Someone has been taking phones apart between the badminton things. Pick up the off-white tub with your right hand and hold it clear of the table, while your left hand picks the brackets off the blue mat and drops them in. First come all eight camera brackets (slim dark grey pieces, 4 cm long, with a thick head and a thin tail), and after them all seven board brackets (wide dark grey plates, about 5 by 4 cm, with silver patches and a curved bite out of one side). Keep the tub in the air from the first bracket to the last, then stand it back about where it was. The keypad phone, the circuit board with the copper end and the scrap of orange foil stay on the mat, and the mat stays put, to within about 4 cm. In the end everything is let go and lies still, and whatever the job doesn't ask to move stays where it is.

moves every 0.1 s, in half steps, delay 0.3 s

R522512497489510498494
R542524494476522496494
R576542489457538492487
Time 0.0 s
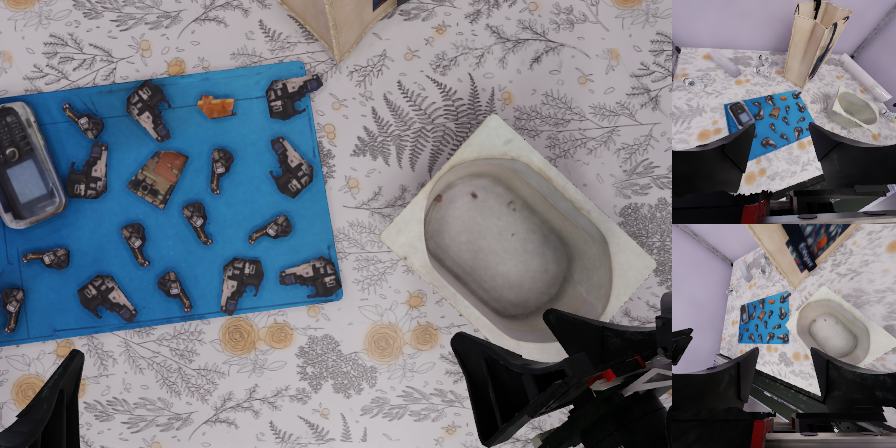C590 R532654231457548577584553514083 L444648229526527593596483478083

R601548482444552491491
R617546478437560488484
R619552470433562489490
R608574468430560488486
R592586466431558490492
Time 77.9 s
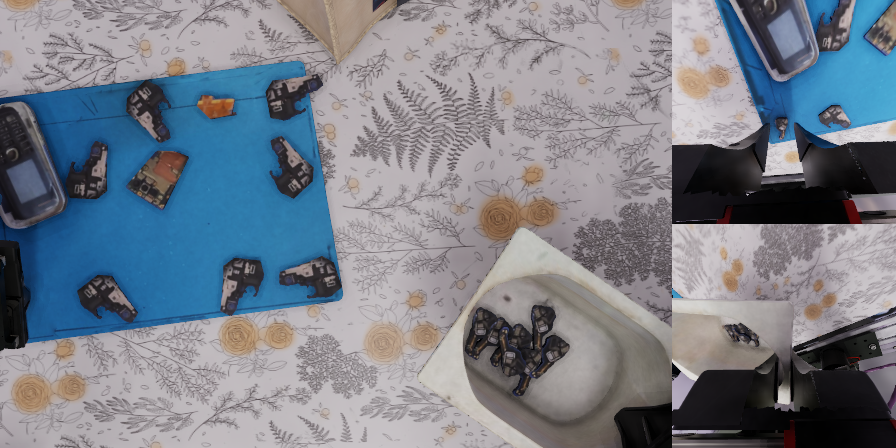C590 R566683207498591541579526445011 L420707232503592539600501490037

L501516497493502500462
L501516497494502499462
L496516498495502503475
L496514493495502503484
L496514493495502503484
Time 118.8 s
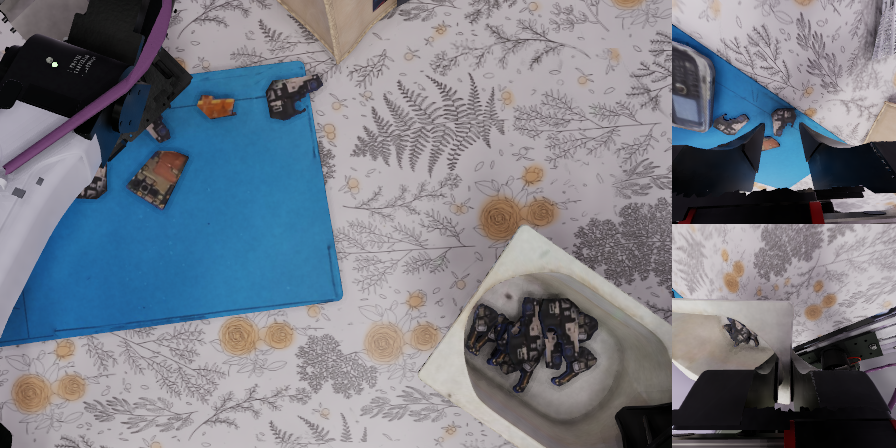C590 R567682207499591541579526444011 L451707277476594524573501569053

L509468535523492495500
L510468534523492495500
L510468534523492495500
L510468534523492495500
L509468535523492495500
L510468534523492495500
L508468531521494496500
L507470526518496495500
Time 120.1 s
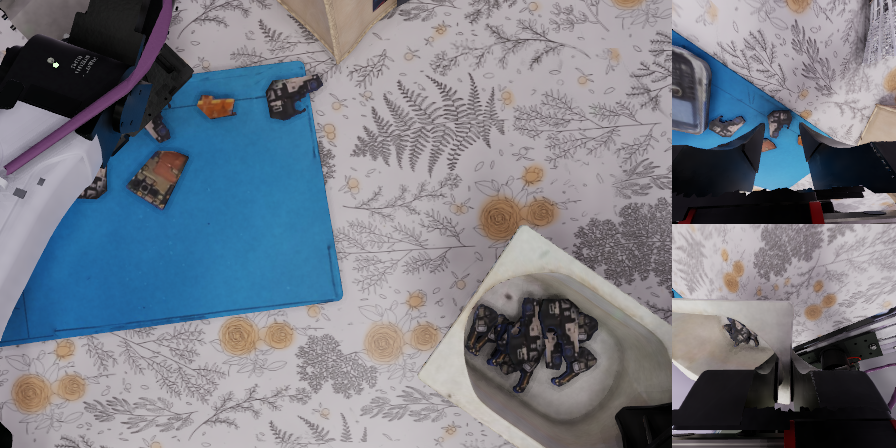C590 R567682207499591541579526444011 L452707279476593527572498570053

L506468524517496496500
L506468524517496496500
L506468524517496496500
L506468524517496496500
L507470522516496495500
L508470519514496496500
L504472514511498495500
L502476511509498496500
L504478509508500497500
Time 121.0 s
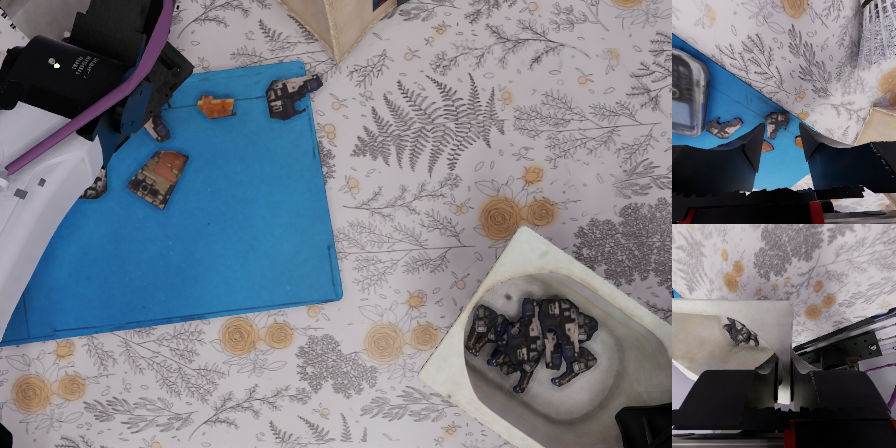C590 R567682207499591541579526445011 L452706280476593529571496571053

L503480508508500497500
L502480506506500498500
L502480506506500498500
L501480504506500498500
L501480504506500498500
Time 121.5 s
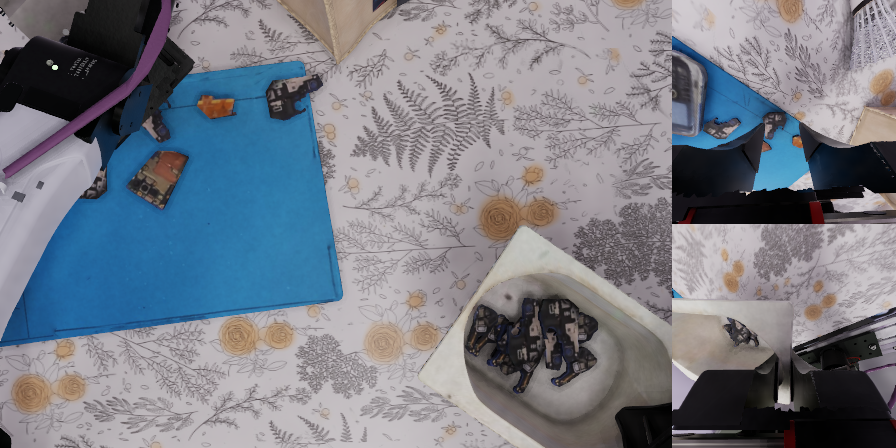C590 R567682207499591541579526445011 L452706281476592530570495571053

L502480503505500497500
L502480506505500497500
L503480505505500497500
L503480505505500497500
L501502487494502499500
L501522468482506502500
L501532466479506501500
L500540467478506503500
L500548471479504501500
L499556472479504501500
L501548476482504502460
L502538477484504501460
L501530480486504500460
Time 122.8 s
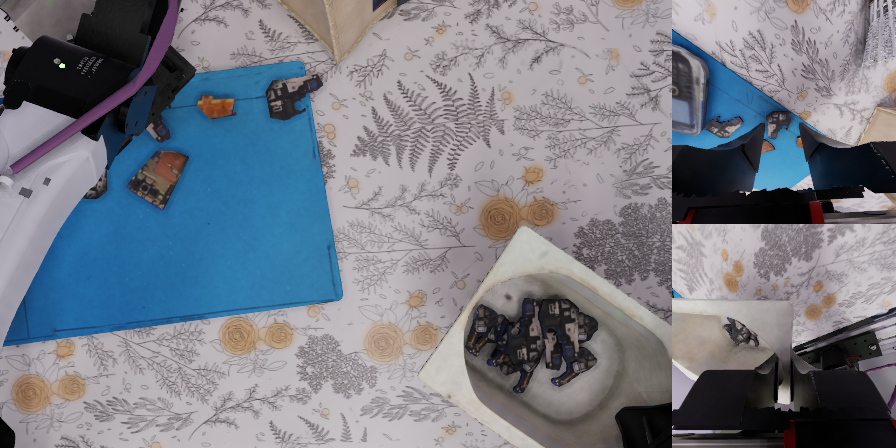C590 R567682207499591541579526445011 L452708279475593526571499571053

L501526480487504499464
L501526480487504499464
L501526480487504499464
L501526480487504499490
L501526480487504499490
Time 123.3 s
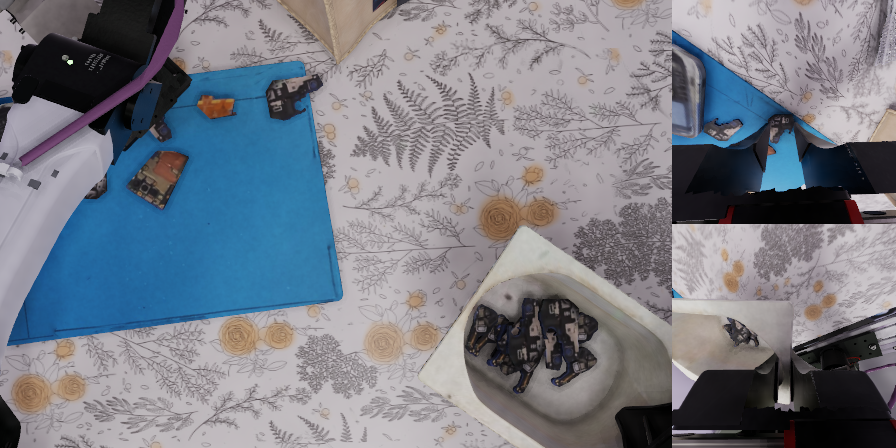C590 R567682207499591541579526445011 L452710279474593525571501571036

L501526480487504499490
L501526480487504499490
L501526483487504499490
L501524483488502500490
L499524484490502499490
L499524484490502499490
L499524484490502499490
L499524484490502499490
L501524483490502499490
L499524484490500499490
L499524484490500499490
L499524484490500499490
L499524484490500499490
L502484484493506497490
L502446484496510493490
L502386484501516490490
L503326486506520484490
L512272490519522481490
L525232502534524475490
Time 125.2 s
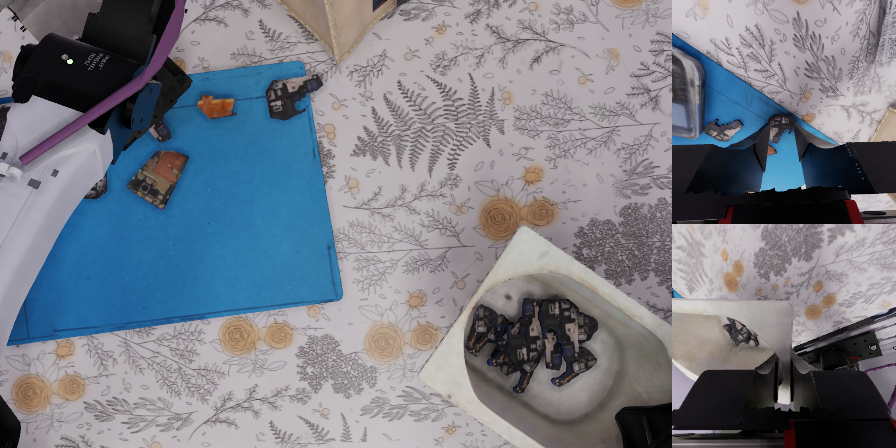C590 R567682207499591541579526445011 L452710278476594523573502568036

L555240481537528473490
L580270455533532474490
L616330422524534475490
L646370405521538477490
L658404397520534475490
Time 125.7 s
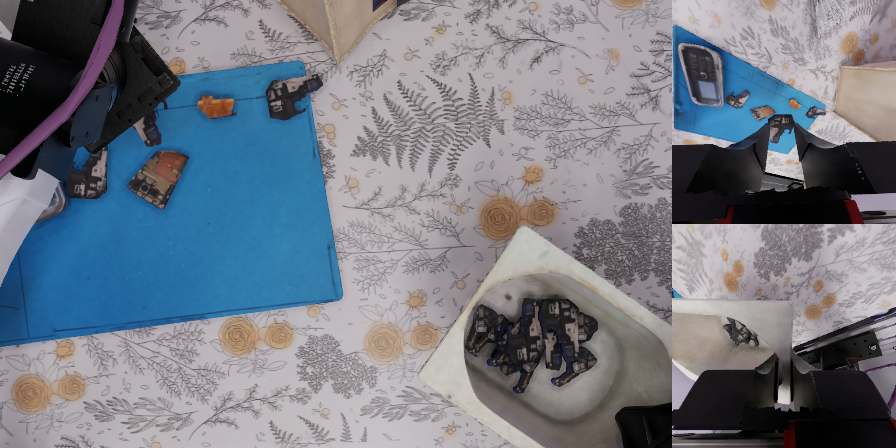C590 R567682207499591541579526445011 L459676274493594532583488555036

L659416403523528473490
L658422409524522470490
L658426416524518468490
L664428422525518465490
L667428427525518462490
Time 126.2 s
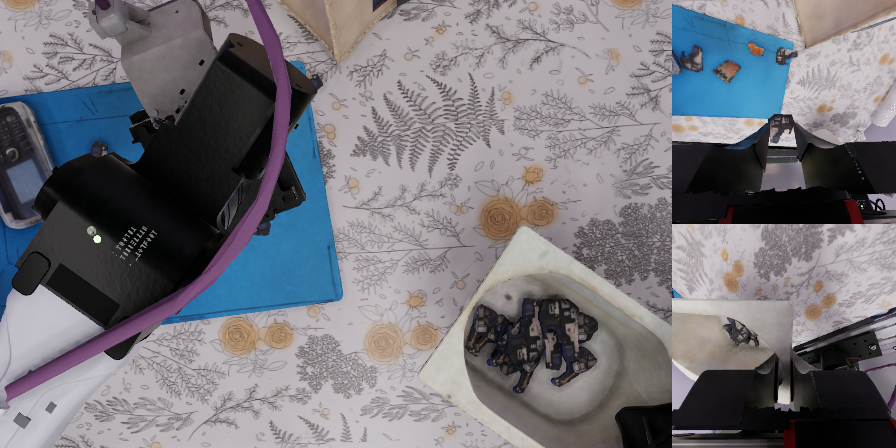C590 R567682207499591541579526445011 L490667253511594533594480528036

L674426430524518460490
L681428437523516459490
L671460444518514469490
L655492449512510478490
L605520477506502491490
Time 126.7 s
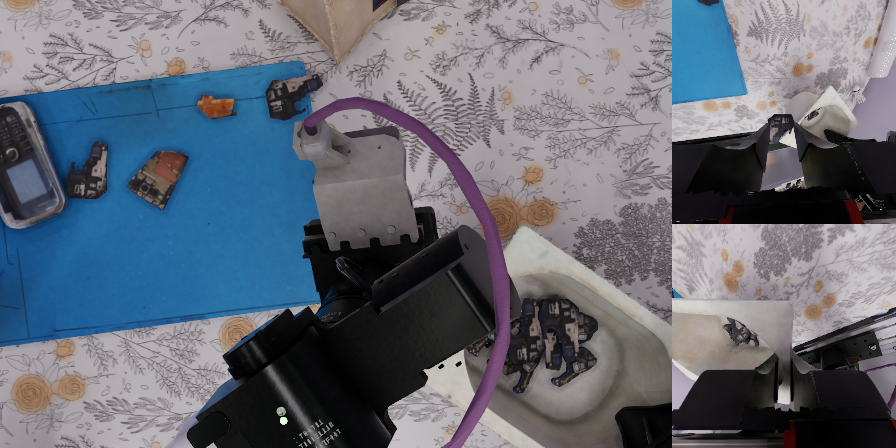C590 R567682207499591541579526445011 L517664233526591533595470508036

L560536501503494501490
L523502521506488498514
L507460529509486492513
L492400536517486479512
L475364542525488472500
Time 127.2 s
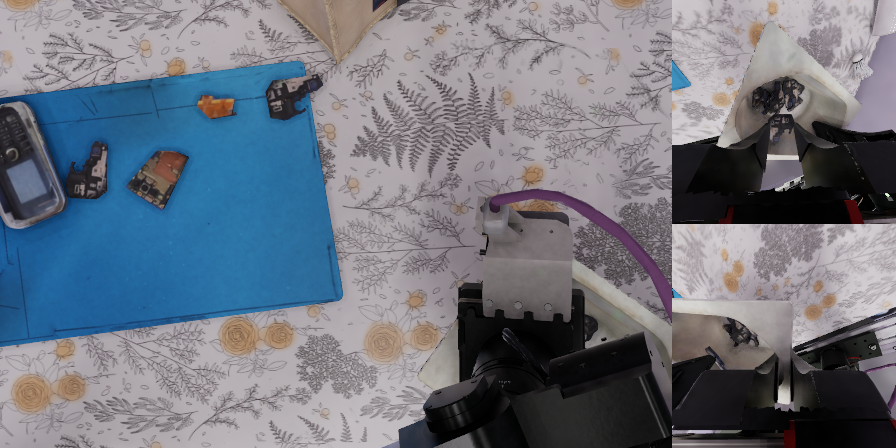C590 R567682207499591541579526445011 L540678220527593526596473496036

L426360562527488475500
L380348583531490475500
L349362601532492479500
L327392608530496488500
R504498502 L311440606527496504500
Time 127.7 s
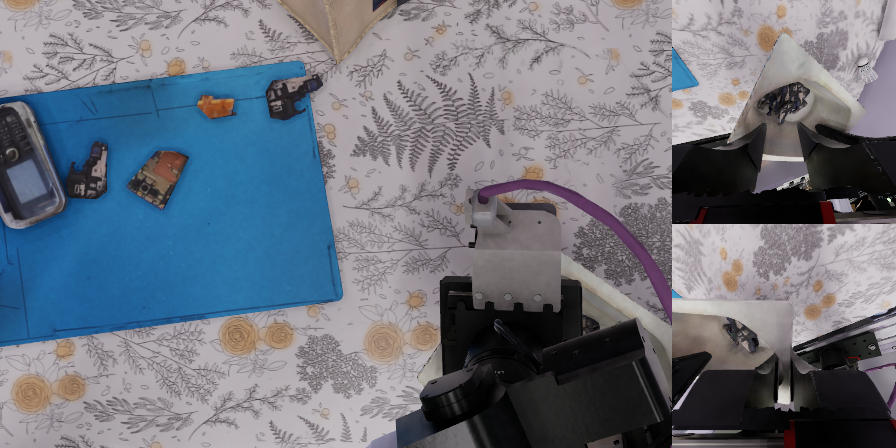C590 R566683207498591541579526445011 L536673223528592528596471498048

L329462600523500506500
L345460592523506502500
L351448590525508498500
L345442592529508498500
L342442591531510499500
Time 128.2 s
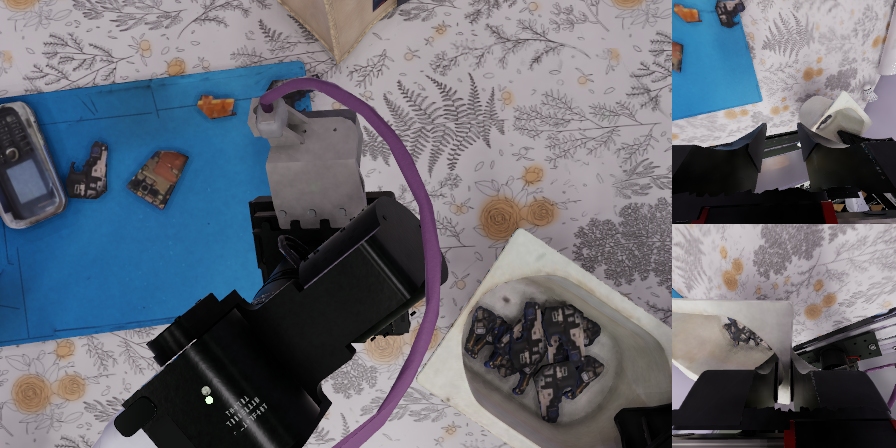C590 R566683207498591541579526445011 L501666240523591534597474502047

L344452590532510501496
L344462590531512504500
L352494587530512509500
L361516583528514513500
L392556573526514514500
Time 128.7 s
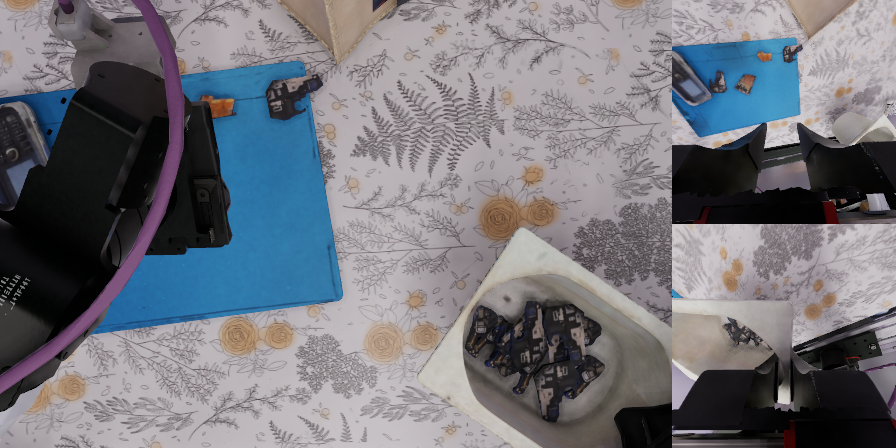C590 R566683207498591541579526445011 L465667257517591537598481502044

L416584569524512515500
L453616559521510517500
L473632558520508516500
L489608560523504514500
L494578561527502511500
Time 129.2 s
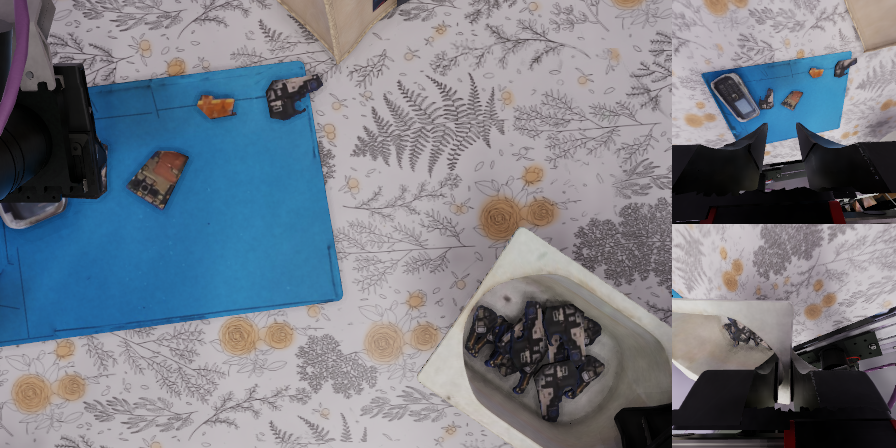C590 R566683207498591541579526445011 L444683263510593534599490498044

L499520565532500508500
L502482565534500504500
L502464558530498502500
L498462549527496501500
L498464542523496502500
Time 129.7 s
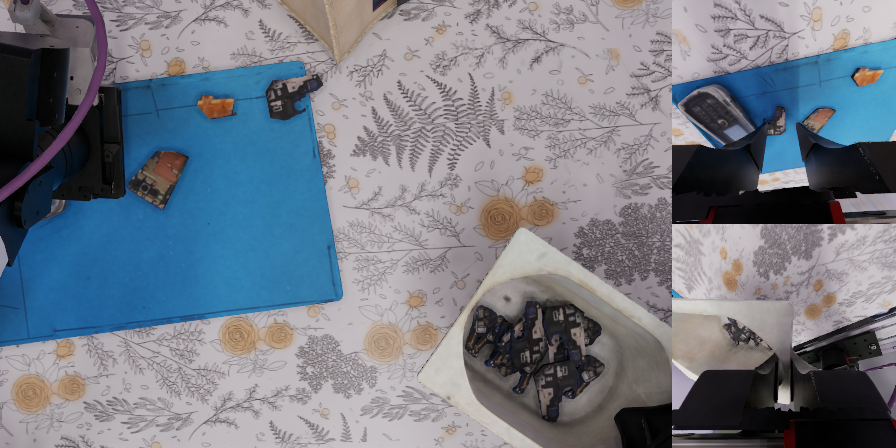C590 R566683207498591541579526445011 L441708264505595531600497493044

L497464540522496500500
L498464537520496501500
L498464537520496501500
L498464537520496501500
L498464537520496501500
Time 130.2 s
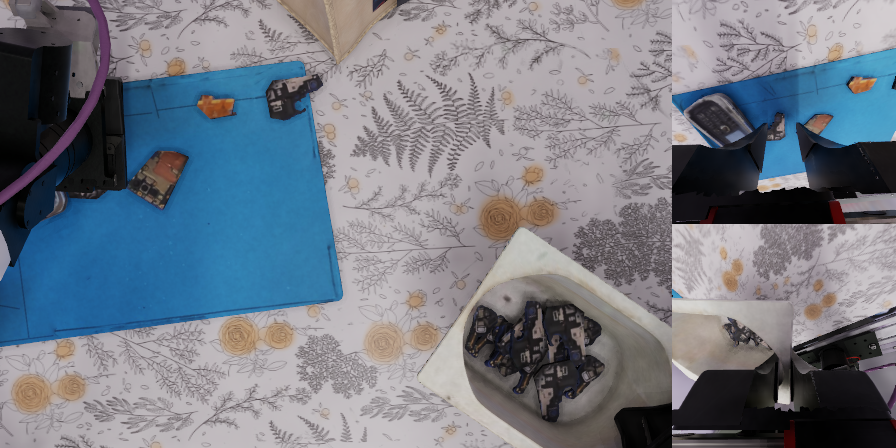C590 R566683207498591541579526445011 L442708266505594533600497493044

L498466537520496501500
L499466534519496500500
L501468531516498499500
L502468525516498499500
L501468523513498498500
L501468523513498498500
L501470521513498498500
